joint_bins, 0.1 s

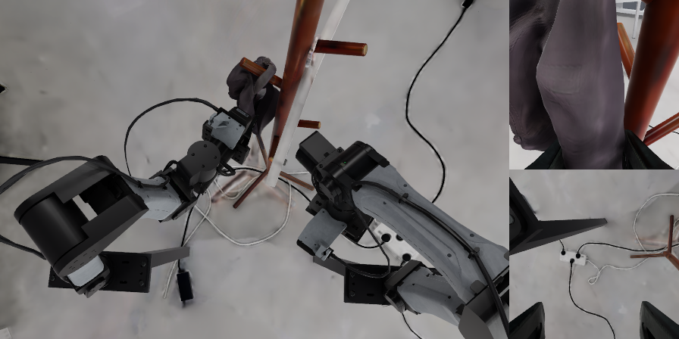R joints 42 88 56 -74 -8 -105, 120 -172 1074, -30 -9 -95, 53 81 -24, 63. L joints -46 112 31 65 -15 -4, 336 18 1066, 83 -49 -27, -52 -86 -1, 35. Camera 87 -11 1833, 17 1 -98, 5 -100 0

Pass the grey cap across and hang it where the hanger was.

128 128 128 128 128 128 164 126 132 129 131 127 128 77
